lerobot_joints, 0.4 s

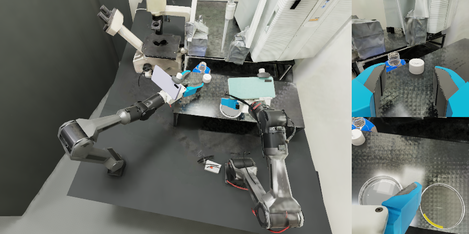R joints 8 41 -55 -1 60 138, 264 -254 217, 69 3 -73, 4 -100 0, 109. L joints -40 79 -42 0 -24 138, 381 -73 209, 73 -66 -18, -68 -74 -1, 77. Camera -198 -4 907, 47 1 -88, 6 -100 2
{"right_j1.pos": 7.5, "right_j2.pos": 40.9, "right_j3.pos": -55.0, "right_j4.pos": -1.1, "right_j5.pos": 59.8, "right_j6.pos": 137.5, "right_grip.pos": 74, "left_j1.pos": -39.8, "left_j2.pos": 78.8, "left_j3.pos": -42.2, "left_j4.pos": -0.1, "left_j5.pos": -23.6, "left_j6.pos": 138.1, "left_grip.pos": 53}

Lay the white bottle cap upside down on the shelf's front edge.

{"right_j1.pos": 5.3, "right_j2.pos": 41.3, "right_j3.pos": -55.8, "right_j4.pos": -0.8, "right_j5.pos": 56.5, "right_j6.pos": 137.0, "right_grip.pos": 75, "left_j1.pos": -41.6, "left_j2.pos": 80.4, "left_j3.pos": -44.4, "left_j4.pos": -1.9, "left_j5.pos": -22.8, "left_j6.pos": 139.2, "left_grip.pos": 52}
